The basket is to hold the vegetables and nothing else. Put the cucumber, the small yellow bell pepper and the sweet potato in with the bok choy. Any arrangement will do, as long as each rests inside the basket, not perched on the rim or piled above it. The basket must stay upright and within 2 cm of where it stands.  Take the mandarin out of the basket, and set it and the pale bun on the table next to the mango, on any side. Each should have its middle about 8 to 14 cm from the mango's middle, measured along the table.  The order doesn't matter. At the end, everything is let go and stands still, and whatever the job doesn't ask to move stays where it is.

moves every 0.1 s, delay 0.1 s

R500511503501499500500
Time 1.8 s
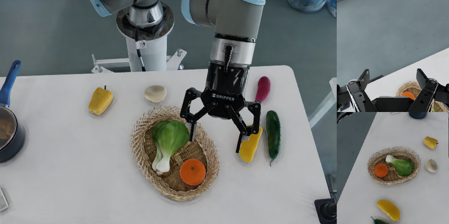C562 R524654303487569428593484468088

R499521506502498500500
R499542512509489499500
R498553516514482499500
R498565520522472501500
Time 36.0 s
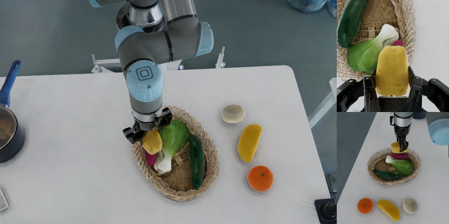C562 R492723338500600500584500554056

R548515452500474500490
R545520454500480500490
R531524469500490500490
R519525481500495500490
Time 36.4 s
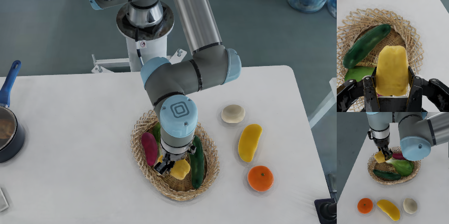C562 R509728320500600500563500577056

R507517494
R503508497
hold
hold
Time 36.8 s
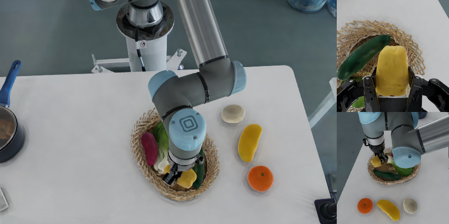C562 R512733317500600500561500579056

R500511499
R500521499
R500528500
R500526501
R500520501
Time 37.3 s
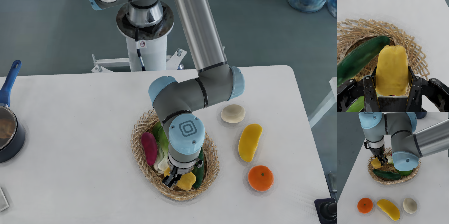C562 R512740317500600500561500579056

R500515501
R500508501
R500505501
hold
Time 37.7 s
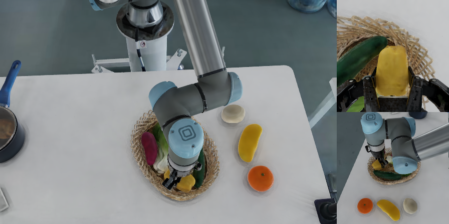C562 R512744317500600500561500579056

hold
hold
R500499500500501500514
R500498500500501500509
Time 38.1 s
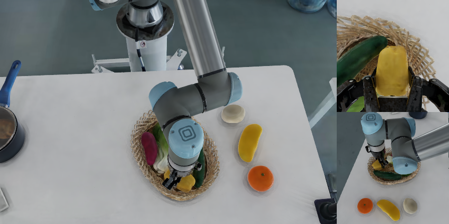C562 R512744317500600500561500579056

R500491500500500500509
R500483500
R500463499
R500449499
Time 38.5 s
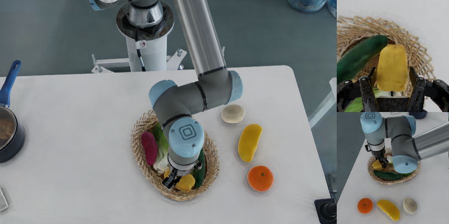C562 R512740317500600500562500579064

R500437499500500500524
R500435499500500500524
R500445499500500500521
R500458499499500500509
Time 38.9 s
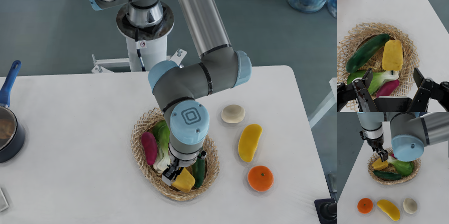C562 R512720317500600501562499579084

R500479500
R500490500
R500497500
R500497500
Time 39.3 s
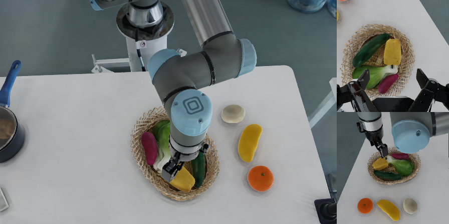C562 R512713317500600500562500579088

R500497500
R500497500
R500497500
R500498500
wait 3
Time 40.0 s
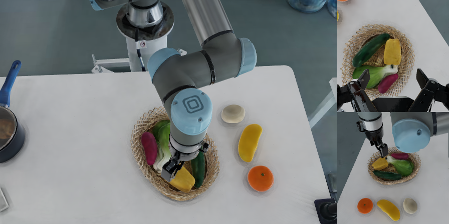C562 R512713317500600500562500579088

hold
hold
hold
hold
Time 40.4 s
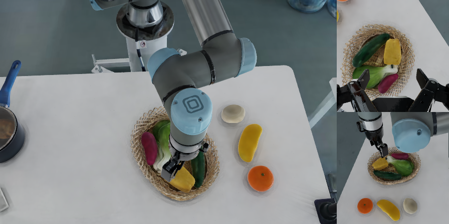C562 R512713317500600500562500579088

hold
hold
hold
hold
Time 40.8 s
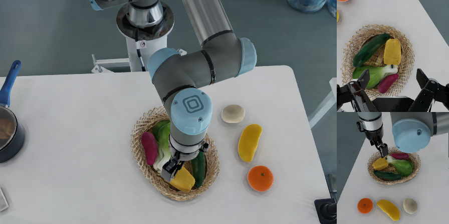C562 R512713317500600500562500579088

hold
hold
hold
hold
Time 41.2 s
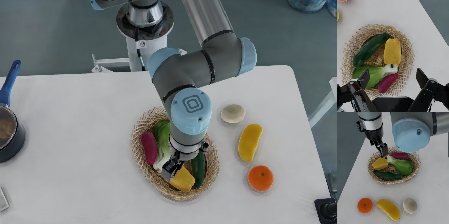C562 R512713317500600500562500579088

done
